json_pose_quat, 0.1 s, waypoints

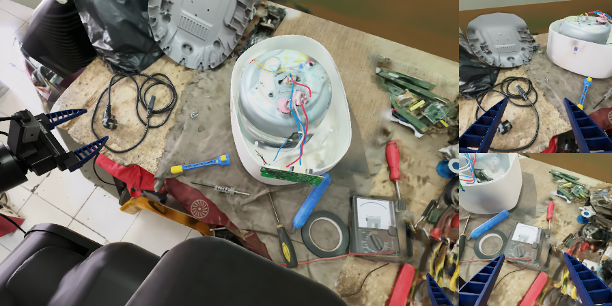R 251 -397 209, 69 38 -61, 51 -86 4, 86. L 252 389 194, 85 -40 -34, -43 -90 0, 84. Camera 134 4 769, 30 13 -95, 39 -92 0
{"right": {"position": [0.251, -0.397, 0.209], "rotation": [0.098, -0.862, -0.249, -0.430], "gripper": 0.086}, "left": {"position": [0.252, 0.389, 0.194], "rotation": [0.126, 0.798, -0.180, 0.562], "gripper": 0.084}}

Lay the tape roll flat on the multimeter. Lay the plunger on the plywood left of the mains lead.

{"right": {"position": [0.267, -0.358, 0.179], "rotation": [0.131, -0.838, -0.353, -0.395], "gripper": 0.060}, "left": {"position": [0.263, 0.339, 0.164], "rotation": [0.129, 0.827, -0.244, 0.490], "gripper": 0.052}}
